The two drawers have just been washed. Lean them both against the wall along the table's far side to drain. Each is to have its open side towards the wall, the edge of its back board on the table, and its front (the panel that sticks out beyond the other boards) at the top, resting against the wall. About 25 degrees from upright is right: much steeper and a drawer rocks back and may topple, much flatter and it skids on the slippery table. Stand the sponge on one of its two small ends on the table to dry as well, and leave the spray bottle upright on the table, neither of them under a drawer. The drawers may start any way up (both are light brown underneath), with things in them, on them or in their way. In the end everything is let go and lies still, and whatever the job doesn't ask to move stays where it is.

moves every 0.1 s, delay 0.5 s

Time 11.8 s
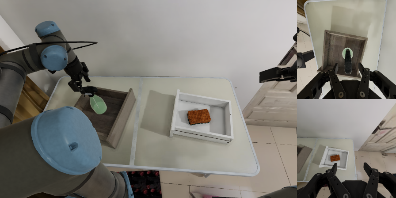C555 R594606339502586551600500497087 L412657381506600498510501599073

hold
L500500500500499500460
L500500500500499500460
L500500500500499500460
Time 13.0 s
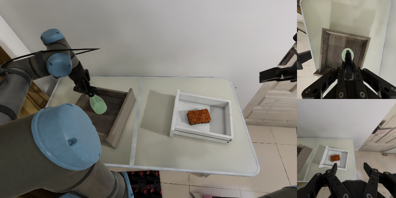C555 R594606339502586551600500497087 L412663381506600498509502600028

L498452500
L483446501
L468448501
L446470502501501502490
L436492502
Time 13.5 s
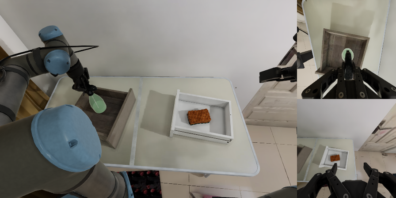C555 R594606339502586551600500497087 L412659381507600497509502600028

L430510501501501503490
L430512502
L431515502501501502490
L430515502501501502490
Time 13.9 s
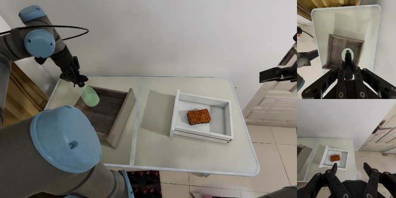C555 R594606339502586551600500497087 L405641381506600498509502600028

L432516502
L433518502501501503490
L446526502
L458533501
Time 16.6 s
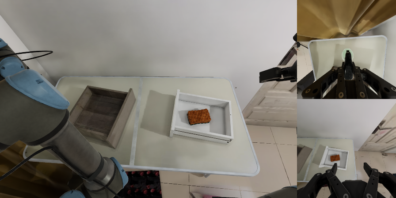C555 R594606339502586551600500497087 L347669382500600500512500599028

hold
L500499500500500500540
L500499500500500500540
L500499500500500500540
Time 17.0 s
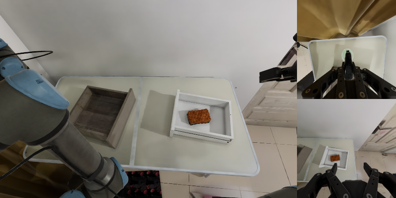C555 R594606339502586551600500497087 L347669382500600500512500599028

L500499500500500500532
L500499500500500500519
L500499500500500500506
hold
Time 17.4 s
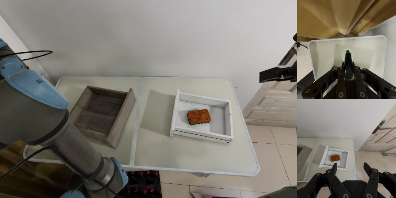C555 R594606339502586551600500497087 L347669382500600500512500599033

hold
L500489500
L500479500
L500462500
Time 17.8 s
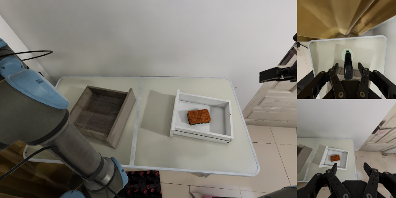C555 R594606339502586551600500497087 L347669382501600500512500599070

L500455500
L508450499501504500500
L517453497500508500500
L540477492500519500500
L557500489500528499500
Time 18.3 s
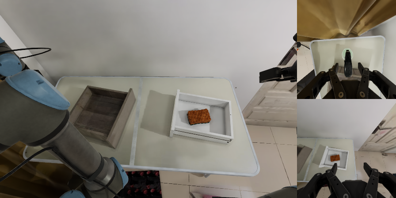C555 R594606339502586551600500497087 L347664382501600500512500599070

L569519485500534499494
L569520486500533498494
L569522486500533499492
L569522486501533498500
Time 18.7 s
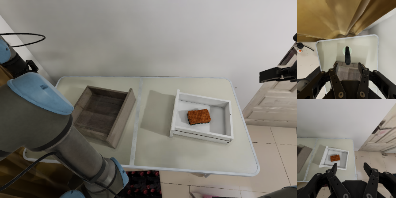C555 R594606339502586551600500497087 L351647381501600500519500598070

L569522486501533499495
L568521486501533498500
L569522486501533499495
L569522486501534498500
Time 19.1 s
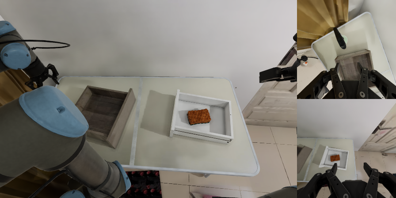C555 R594606339502586551600500497087 L374652377502600499555499583064

L569522486501533498500
L568521486501533498500
L568522486501533498500
L568522486501533499500
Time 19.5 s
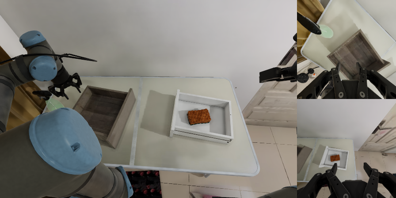C555 R594606339502586551600500497087 L399660372504600499585497553059

L560519487501529499494
L552516489502524499494
L535512492501517499494
L526509494501512499500
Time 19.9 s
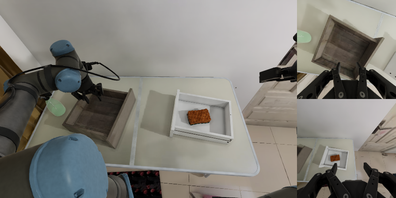C555 R594606339502586551600500497087 L424668367506600499599495514057

L512505497500506499500
L506503498
hold
hold
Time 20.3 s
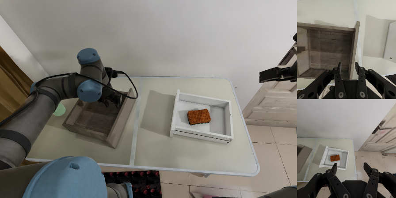C555 R594606339502586551600500497087 L447674362507600499597493476051

hold
L501512499
L502522499
L503532499
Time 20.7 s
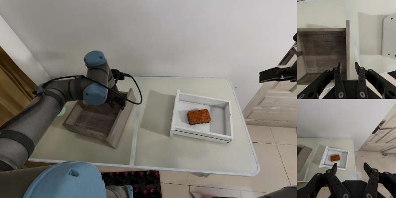C555 R594606339502586551600500497087 L450675362507600498595493471051

L503534499
L502529499500500500481
L502522499500500500481
L502511500500500500483
L501505500
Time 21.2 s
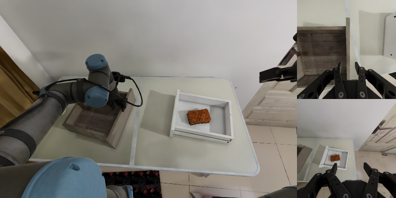C555 R594606339502586551600500497087 L450682361507600498595493471051

hold
hold
hold
L500499500500500500468
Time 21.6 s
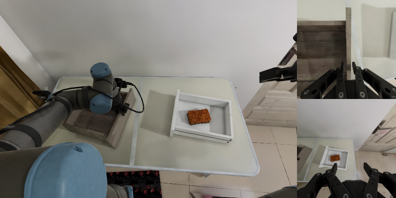C555 R594606339502586551600500497087 L451690361507600498595492471032

L500499500500500500468
L500499500500500500471
L500499501500500500485
L500499501500500500485
L500499501500500500485
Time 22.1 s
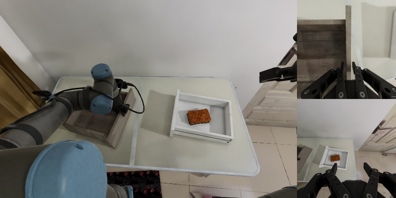C555 R594606339502586551600500497087 L451691361507600498595492471031

L502492501499501497490
L503484501498501494490
L506469502497501488490
L507460502496501485490
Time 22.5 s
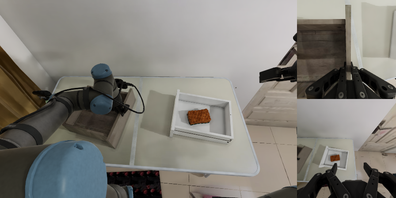C555 R594606339502586551600500497087 L451691361507600498595492471016

L508448504494503480490
L507443504493504477490
L506440507491504473490
L505441507490503472490
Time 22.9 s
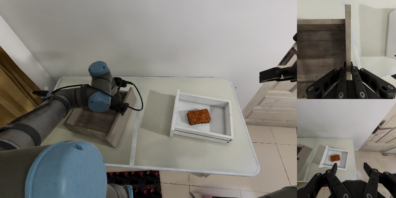C555 R594606339502586551600500497087 L452686361514599495594485470016

L503445510489504471490
L501447511489504472490
L499450514489505472490
L499449514488505472490
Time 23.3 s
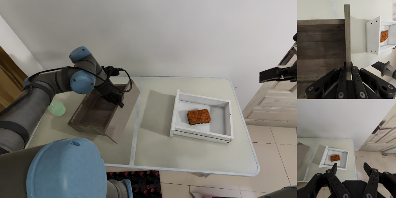C555 R594606339502586551600500497087 L455669362537592487587461469016

L498461516488505472490
L499472517487505473490
L500488520487506473490
L502493521486507473490
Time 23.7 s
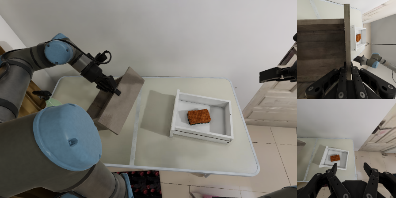C555 R594606339502586551600500497087 L455648365566570472565429473016

L506501520487507476490
L508504518488507480490
L509508513491505486490
L506508509494504491490
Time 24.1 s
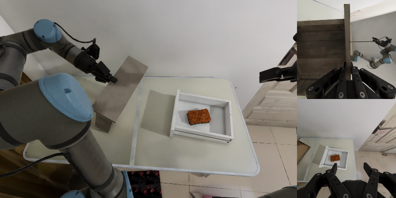C555 R594606339502586551600500497087 L455635371583538459534408483016

L504505503497502496490
L502501501
hold
hold
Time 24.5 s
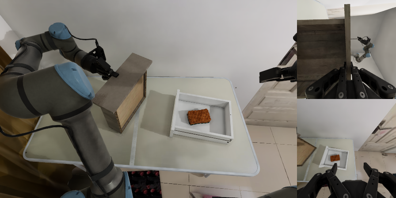C555 R594606339502586551600500497087 L457635378585506448505400497016

hold
L500500499
L500501499499501499490
L500502499
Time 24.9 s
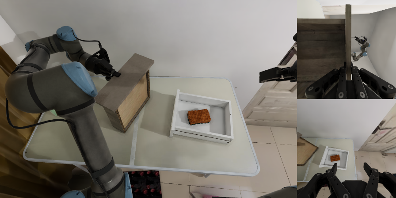C555 R594606339502586551600500497087 L458637380584499446500400500016

L500503500499502498490
L500503500
L500503500499502498490
L500502499
L500503500498502498490
L499502500499501499535
L499501501499501499535
L499500500500500500535
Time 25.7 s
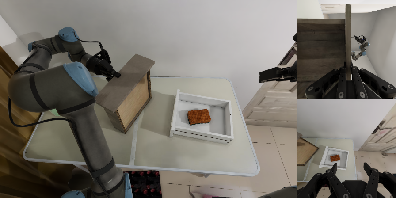C555 R594606339502586551600500497087 L458638380583497444498400501016

L499501500500500500523
L500502500500500500509
hold
hold
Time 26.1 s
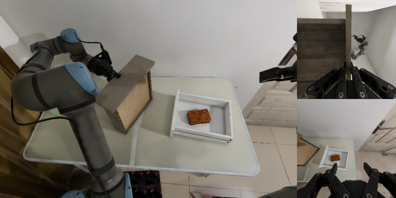C555 R594606339502586551600500497087 L458639380582495443496400503027

R491500506501500504500 L491501506
R481500511502501508500 L483501511
R465500521503501515500 L469499519502500502500
R455501527503501519500 L461497523503500503500
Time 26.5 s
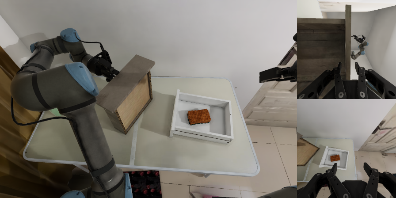C555 R594606339502586551600500497087 L458638380582495443496400503050

R442503533504501524500 L472483507511498512500
R437504534504502526500 L489470489517496520500
R432507531504502528500 L507459471524495526500
R432510529503501529500 L510457470524495527500
R431515524502500530493 L513458467525495527500
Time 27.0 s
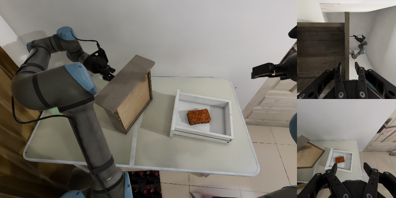C555 R586606344492584553599512496087 L451638384582497443497400502050

R431517522502500530493 L513457467524495527500
R430520517502500529489 L513458467525495526500
R430522514502500529495 L513457467524495526500
R433526509501499528490 L513457468525495526500
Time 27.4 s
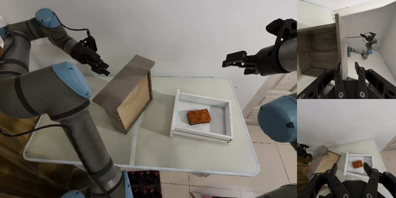C555 R560608357463572558587549496087 L448625379580534451526406477050

R436528506500498527494 L513456468525495526500
R440530501500498525489 L512456468526495525500
R442530499500498524494 L512456468525495525500
R444532495500497523488 L512457469525495525500
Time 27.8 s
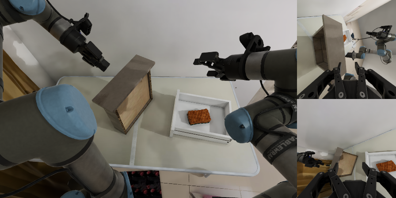C555 R537613364441555560567575497078 L452612368567567469553427456050

R444533494500497522493 L512457469525494524500
R449532492500497520488 L510462473522495521500
R455530493500497518495 L508467477519496518500
R468522495500497514493 L506478485513497513500
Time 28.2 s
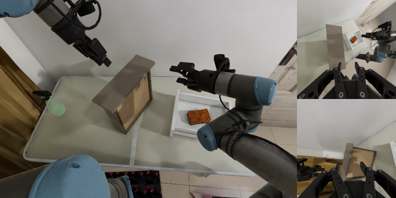C555 R511624365424528559534594499065 L457594355538592503576471442050

R476516496499498510500 L505484489510498509500
R488507498499499505500 L502492496504499504500
R495503499 L501496498
hold
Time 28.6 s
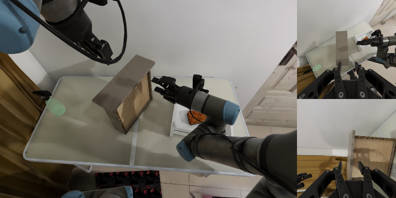C555 R494634363418509556511599500055 L461581345513595528582506443050

hold
hold
hold
R491500506
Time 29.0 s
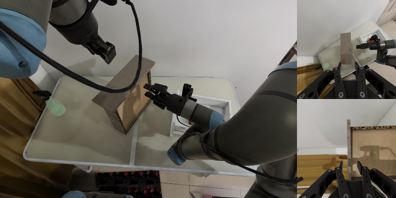C555 R487639362416500554500600500051 L462575342502592539582521446050

R481500512
R472500518
R470501519
R474501517500500499481
R479501513500500499481
R490501506500500500482
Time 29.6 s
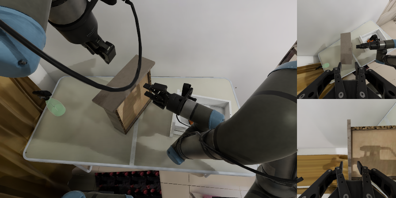C555 R485639363416500554499600500051 L462575342502592538582520446050

R495501502
hold
hold
hold
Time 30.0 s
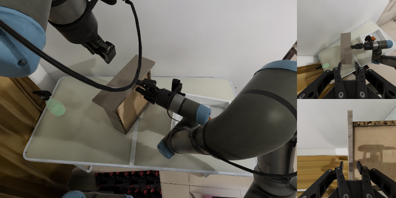C555 R475639370416500554500600500033 L462575342502592539582520446050

R500501500500500499468
R500500500500500499468
R500500500500500500470
R501498500501500501485
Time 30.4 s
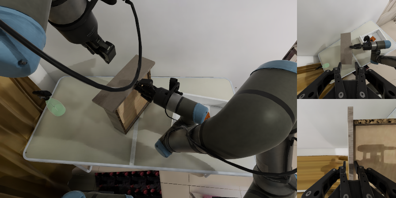C555 R474639370416500554499600500032 L462575342502592539582520446050

R501498500501500501485
R500498500501500500485
R493496505498500497490
R485494510497500494490
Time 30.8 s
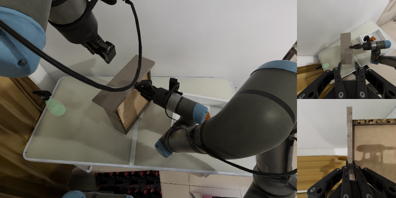C555 R473640370416501554500600499015 L462575342502592539582520446050

R475488517494501490490
R469484520493501489490
R464482527491507487490
R463480532491512488490
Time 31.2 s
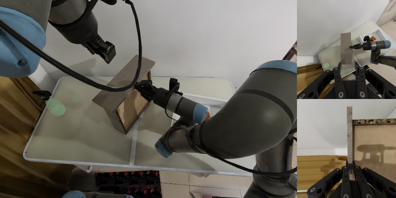C555 R473640371416501554501600499015 L462575342502592539582520446050

R471486536492521490490
R479491538493526493490
R489496537495529496490
R494496537497529497490
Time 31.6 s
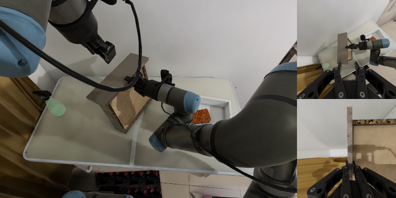C555 R464637377418516555513599491015 L462575342502592539582520446050

R500498537498529499490
R502497537498530499490
R504497539499530500490
R506497540499530500490
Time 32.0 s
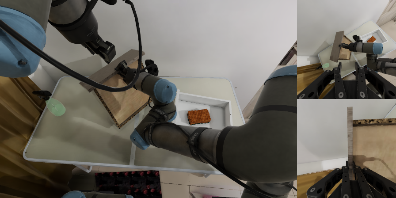C555 R454634390438532571521595476015 L462575342502592539582520446050

R507499542500528501490
R506499542500525501490
R504501536501518501490
R504501529501512500490
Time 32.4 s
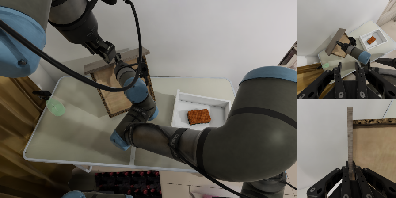C555 R454634403469537588513593466015 L462575342502592539582520446050

R503501515500505500490
R502498507
R501497501
R501495500
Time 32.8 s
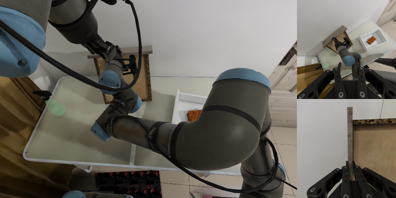C555 R456635418500537593500593463015 L462575342502592539582520446050

R501495500
R501495500
R501495500
R501495500
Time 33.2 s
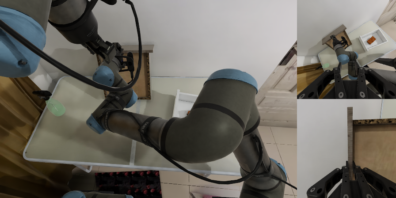C555 R456636424507538592498593462015 L462575342502592539582520446050

R501496500
R501497500
hold
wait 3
R500502502
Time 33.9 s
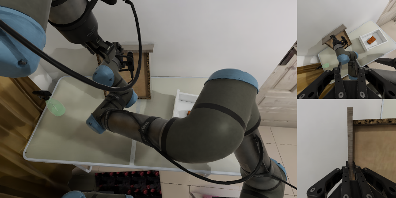C555 R457636424507537593498593463015 L462575342502592539582520446050

R500503504
R500504505
R500505505
R500506505
R500506506
R499504503500501500535
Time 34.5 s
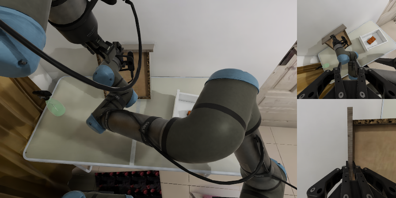C555 R457635424507537593497593463015 L462575342502592539582520446050

R499502501500501500535
R499502499500500500535
R498503500499499500523
R498504499499499499511
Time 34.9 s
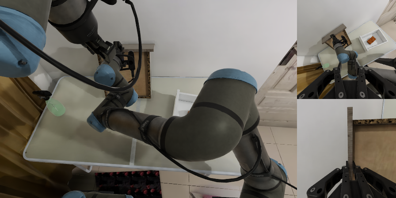C555 R457636426507537593497593463015 L462575342502592539582520446050

R499504500
R499504500
R498504500
R498504500
